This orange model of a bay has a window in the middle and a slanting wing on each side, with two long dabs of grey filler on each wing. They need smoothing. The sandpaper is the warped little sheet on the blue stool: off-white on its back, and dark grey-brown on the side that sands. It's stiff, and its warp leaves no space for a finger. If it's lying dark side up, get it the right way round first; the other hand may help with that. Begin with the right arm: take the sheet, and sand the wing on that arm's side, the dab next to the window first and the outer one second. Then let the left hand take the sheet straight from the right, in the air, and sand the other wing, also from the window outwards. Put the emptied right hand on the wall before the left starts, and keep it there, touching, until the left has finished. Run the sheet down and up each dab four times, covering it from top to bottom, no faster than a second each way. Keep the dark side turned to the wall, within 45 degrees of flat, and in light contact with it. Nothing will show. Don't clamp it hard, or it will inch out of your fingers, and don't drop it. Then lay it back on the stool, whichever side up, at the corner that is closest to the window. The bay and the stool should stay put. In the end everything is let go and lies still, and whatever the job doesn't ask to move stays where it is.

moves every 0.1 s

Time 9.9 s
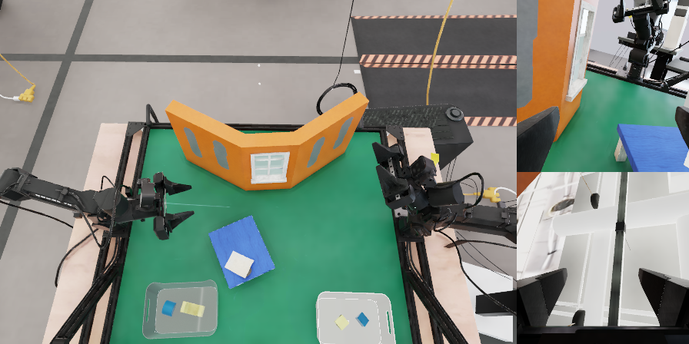C564 R571666342429438534486464408080 L459707329598503520520477405080

R494502499498498498500
R489503499496497495500
R477508496493494489500
R468511494490492485500
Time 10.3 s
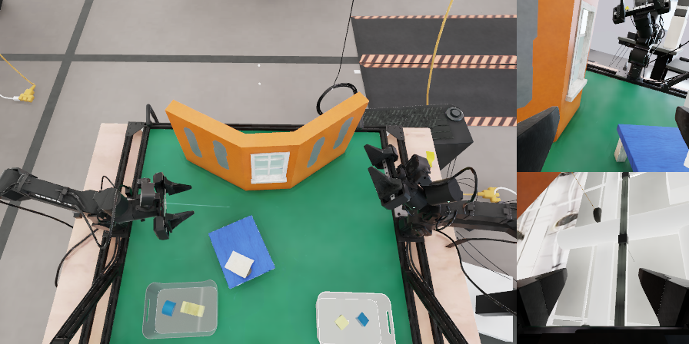C564 R565668341422448534488459409080 L459707329598503520520477405080

R460517488488490480500
R457520483488490477500
R457525477489490474500
R459527473491490472500
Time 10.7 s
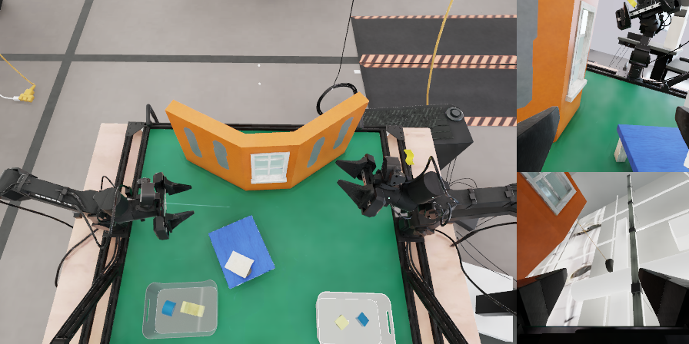C564 R550675335407477529486450414080 L459707329598503520520477405080

R463529470493491471500
R468528469495492471500
R474527471498494473500
R477523474499495475500
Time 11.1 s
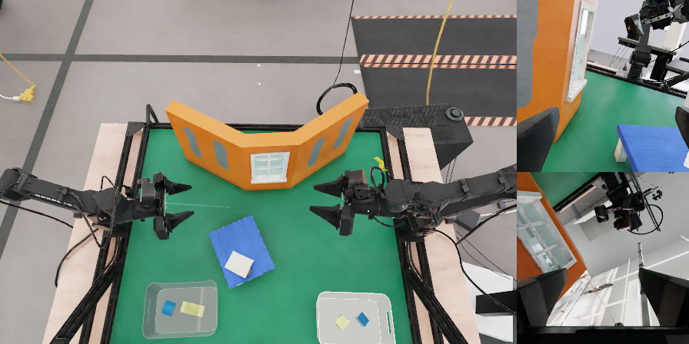C564 R535689322404523517474453416080 L459707329598503520520477405080

R478519476500496477500
R477517478501497477500
R475518477501497476500
R473517476501496476500
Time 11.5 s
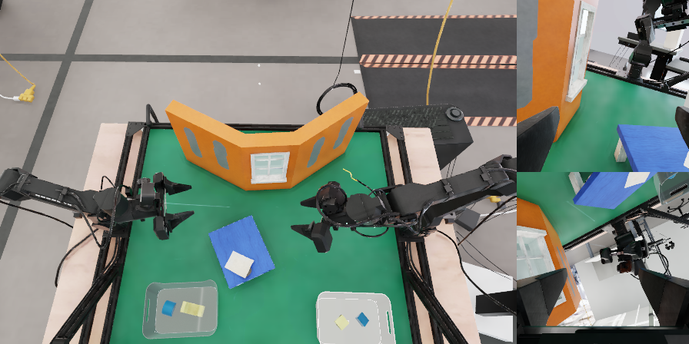C564 R526697313416553514464465414080 L459707329598503520520477405080

R472520474502496476500
R472523473502496475500
R475527474503498475500
R477528476502498476500
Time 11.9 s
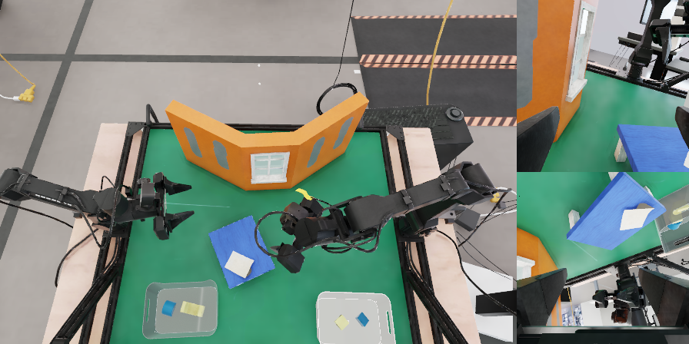C564 R515706302439578512458481411080 L459707329598503520520477405080

R481530477502498478500
R484530479502499480500
R488527483502499484500
R491525486502500486500
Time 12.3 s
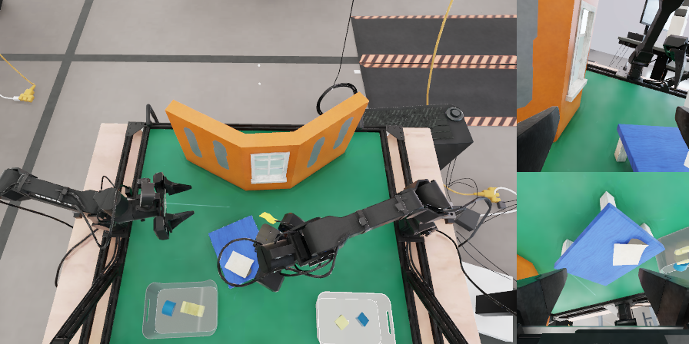C564 R510716295459590513457493410080 L459707329598503520520477405080

R495517491502500490500
R497513495501500493500
R499506497500500497500
R500502499
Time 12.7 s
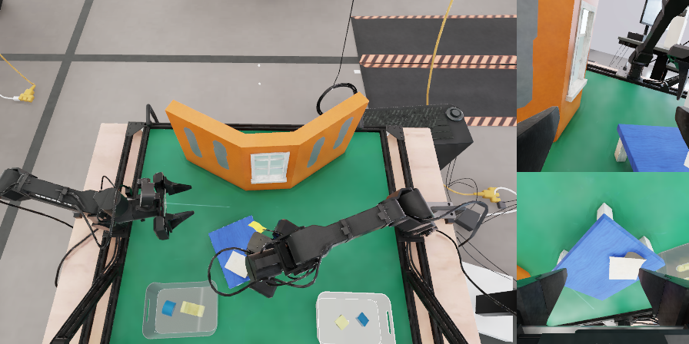C564 R508722292468594515457499410080 L459707329598503520520477405080

hold
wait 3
R502496499
R503494499
R504489498
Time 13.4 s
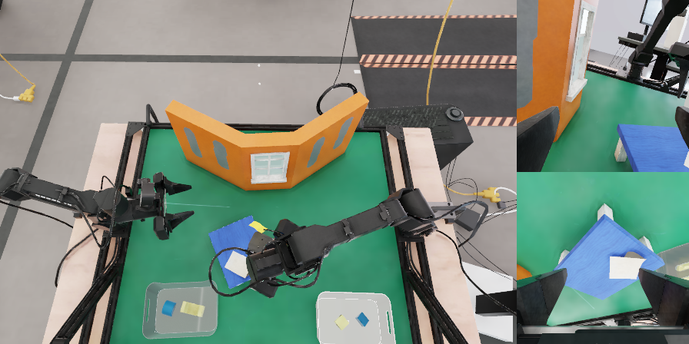C564 R509720292468594515456499410080 L459707329598503520520477405080

R504486498
R521487505
R538488512
R539491514
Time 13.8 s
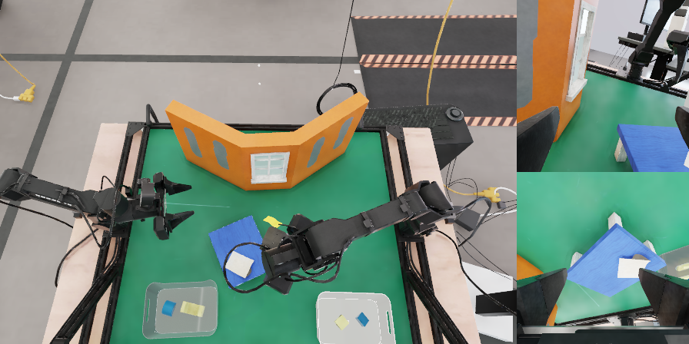C564 R519715294468594515457499410080 L459707329598503520520477405080

R532493511
R522496508
R516497505
R508499503
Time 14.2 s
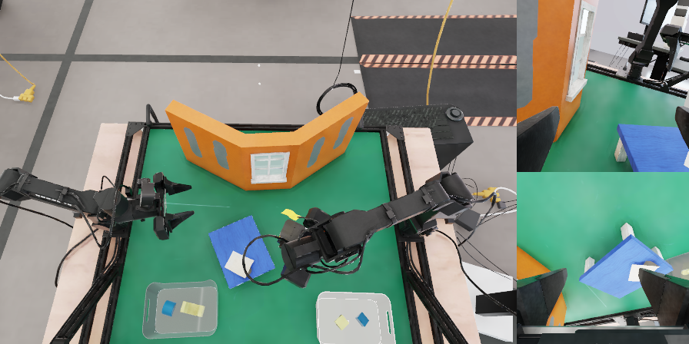C564 R527713297468594514457499410080 L459707329598503520520477405080

R503500502
hold
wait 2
R492503498
R485506495
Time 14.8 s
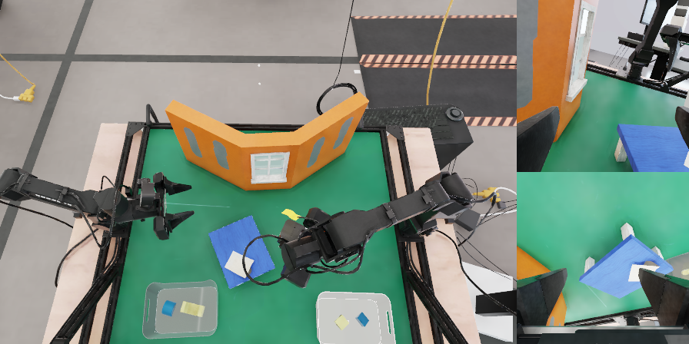C564 R526713297468594515456499410080 L459707329598503520520477405080

R476510494
R472513493
R470514492501500499500
R470515492
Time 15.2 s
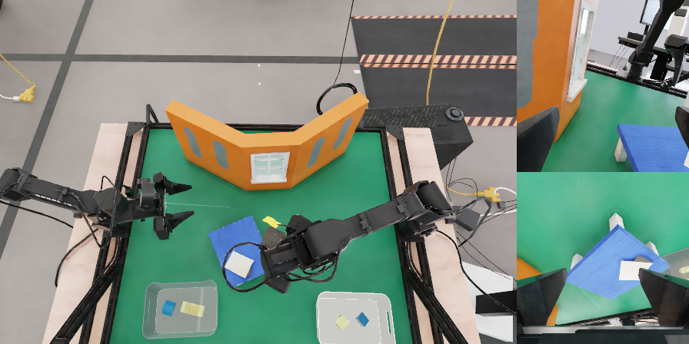C564 R517718294468594515456499410080 L459707329598503520520477405080

R474512494
R479511496
R489506498
R497502499
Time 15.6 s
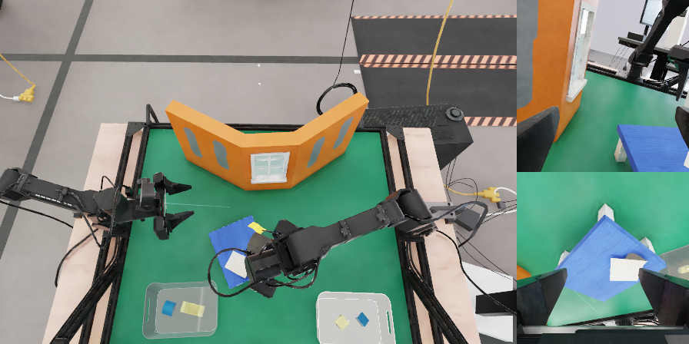C564 R509722292469594516456500410080 L459707329598503520520477405080

hold
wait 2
R501496499
R503492499
R504489499
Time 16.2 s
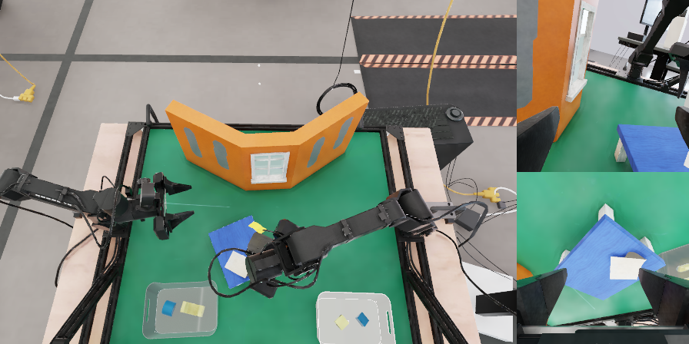C564 R509720292469594516456501410080 L459707329598503520520477405080

R504487498
R521486505
R538487512
R539490513
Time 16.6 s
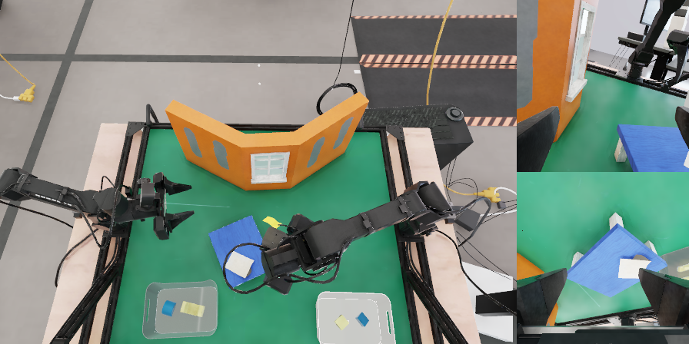C564 R519715294469594515457500410080 L459707329598503520520477405080

R532492511
R522495509
R516497506
R508499503
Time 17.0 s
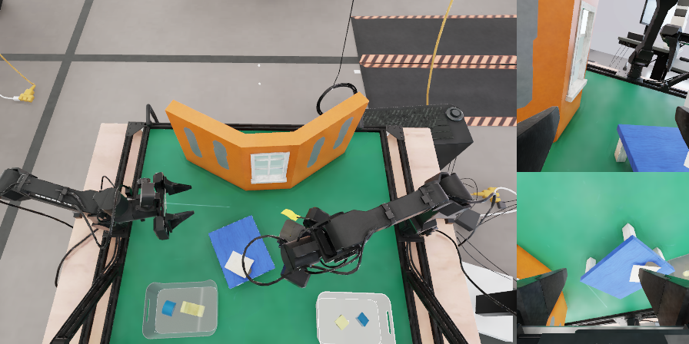C564 R527713297469594515457500410080 L459707329598503520520477405080

R502499501
hold
hold
R493503498
R485505496
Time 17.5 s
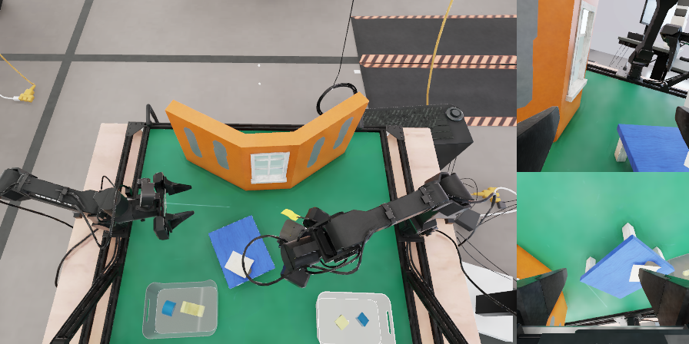C564 R527713297469594515456500410080 L459707329598503520520477405080

R477510493
R472513492
R470514492
R469514492
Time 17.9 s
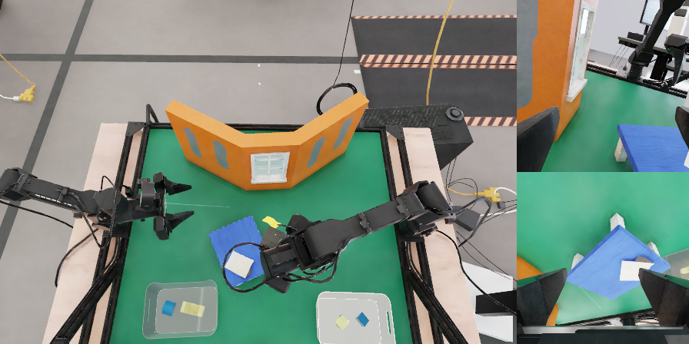C564 R515718294469594516456500410080 L459707329598503520520477405080

R474512493
R479510494499499501500
R489506497
R497503499
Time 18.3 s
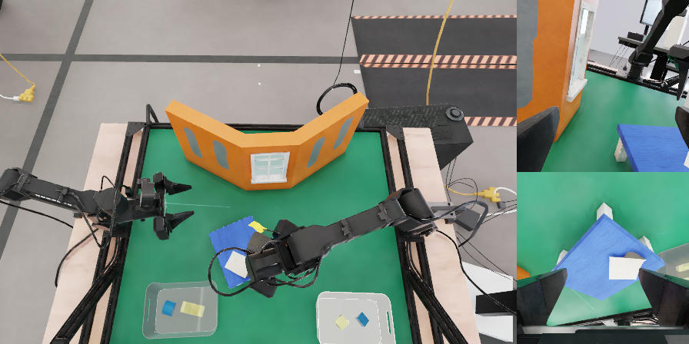C564 R508722292468594515457499410080 L459707329598503520520477405080

hold
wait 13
R501496500
R503493500500500499500
R504488498
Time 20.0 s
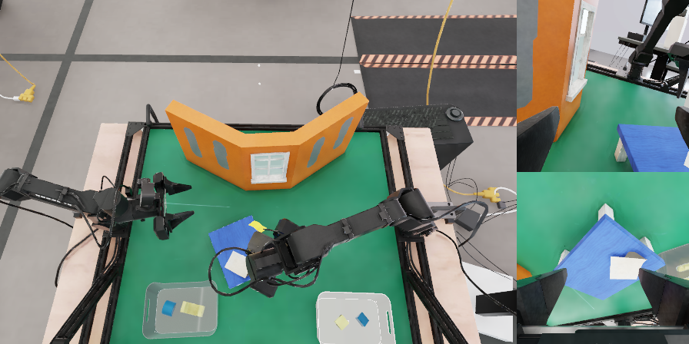C564 R509721292469594515457500410080 L459707329598503520520477405080

R504486498
R521485504
R538485512
R540489513
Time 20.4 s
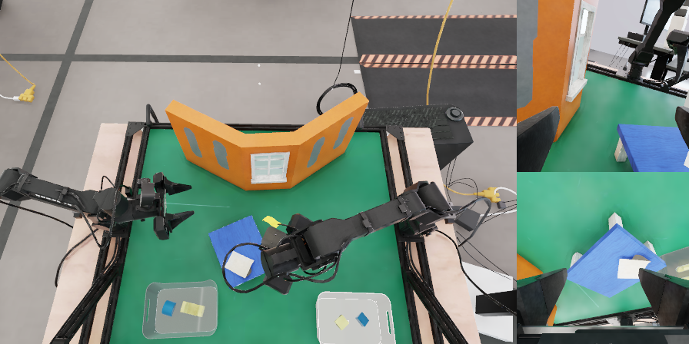C564 R519715294469594515457500410080 L459707329598503520520477405080

R533492511
R523495508
R515496505
R507498503
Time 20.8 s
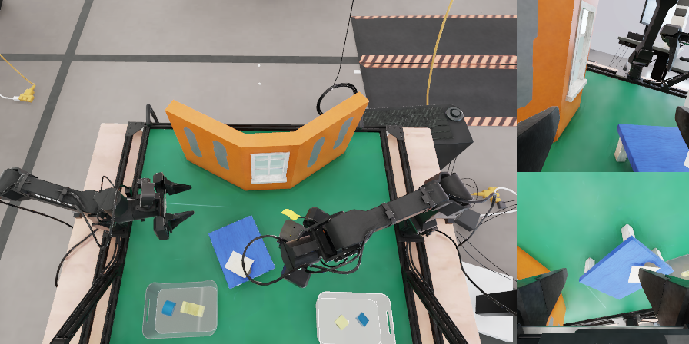C564 R527713297469594514457500410080 L459707329598503520520477405080

R503500502
hold
hold
hold
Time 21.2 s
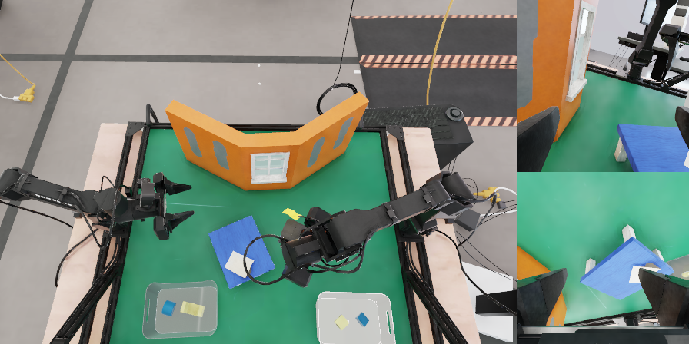C564 R528713297469594514457500410080 L459707329598503520520477405080

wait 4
R492502498
R485505496
R476510493
R471513493500501501500
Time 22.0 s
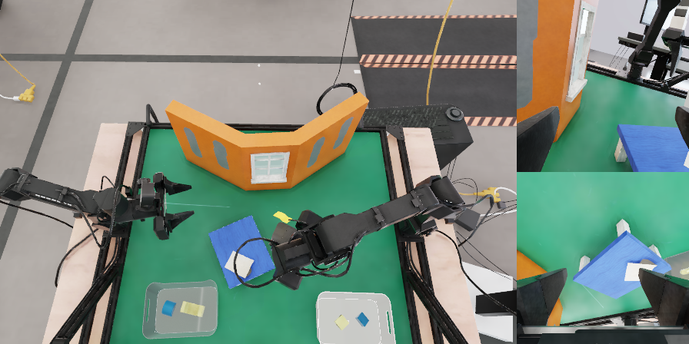C564 R523714296468594514457499410080 L459707329598503520520477405080

R469515492
R470515492
R474511493
R479509494
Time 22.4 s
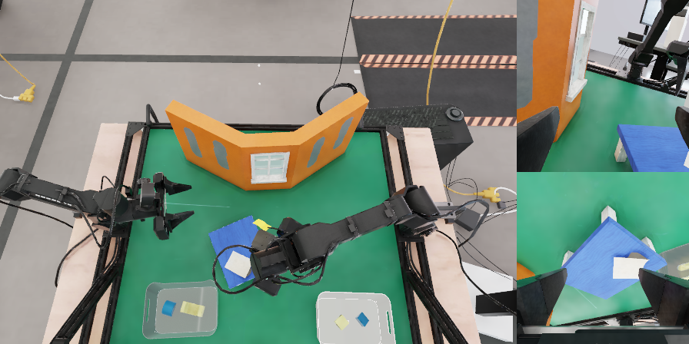C564 R510720293468594515456499410080 L459707329598503520520477405080

R489506497
R497503498
hold
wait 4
R501497500
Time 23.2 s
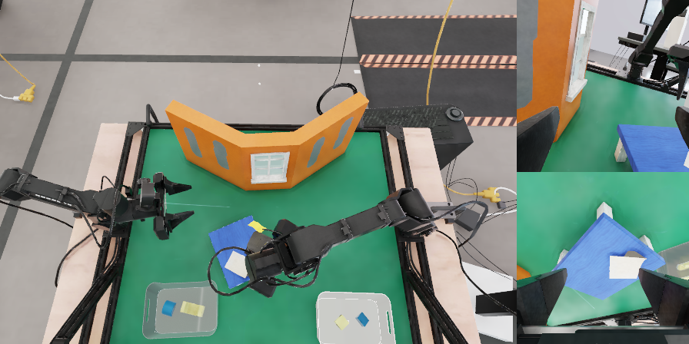C564 R508721292468594515456499410080 L459707329598503520520477405080

R503493499
R504489498
R505486497
R521487504
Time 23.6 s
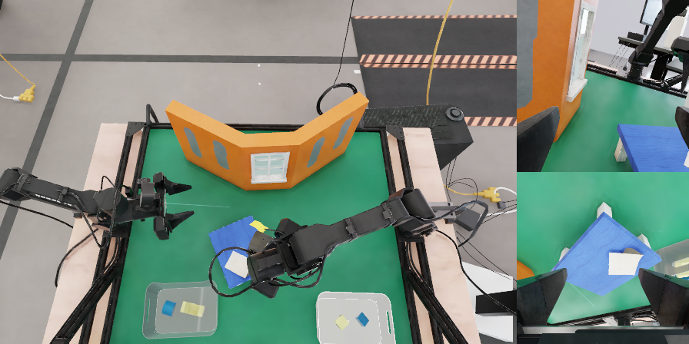C564 R511717292468594515456499410080 L459707329598503520520477405080

R538488512
R540492513
R533493511
R523496508
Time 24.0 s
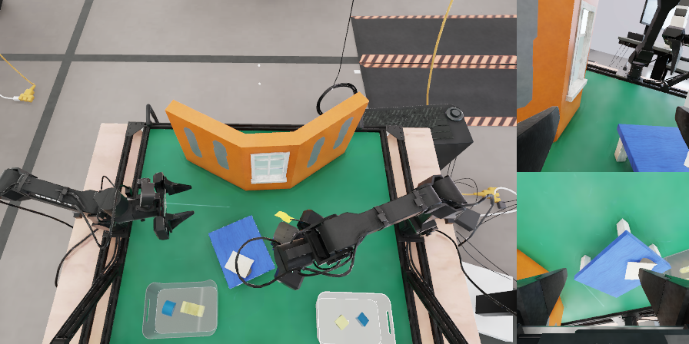C564 R524713296468594514456499410080 L459707329598503520520477405080

R516497506
R508499503
R503500502
hold
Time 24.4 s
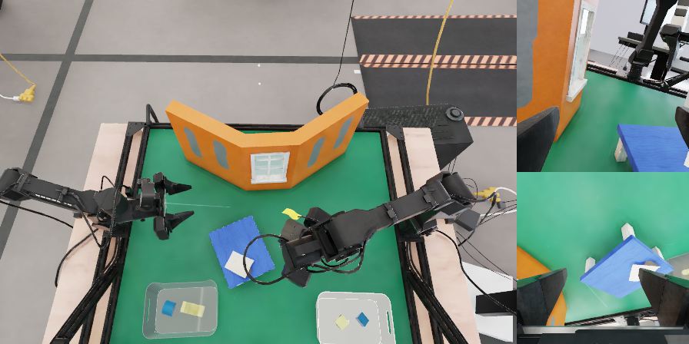C564 R527713297468594514456499410080 L459707329598503520520477405080

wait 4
R493503498
R485507496
R476510493
R472512492
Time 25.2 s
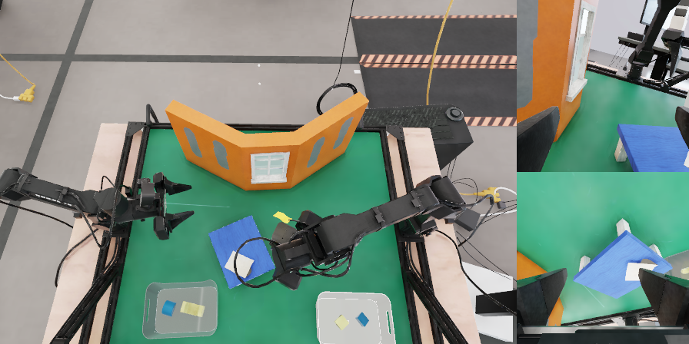C564 R523715296468594515456499410080 L459707329598503520520477405080

R470512492
R471514492
R475512493
R479510494
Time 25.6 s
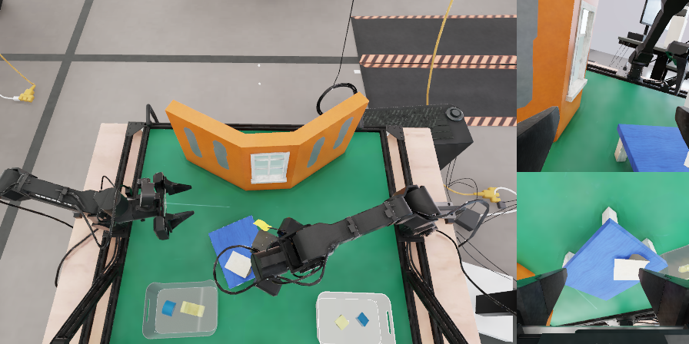C564 R511721293468594515456499410080 L459707329598504520520477405080

R489506496
R496502499
hold
hold
R493500498
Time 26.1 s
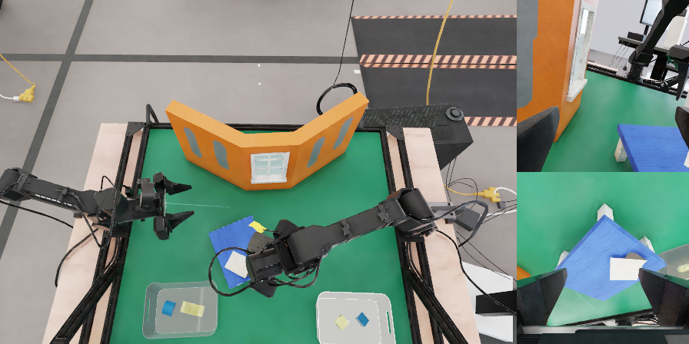C564 R508722292468594515456499410080 L459707329598504520520477405080

R487499497
R478501496
R472502495500500501500
R472506495
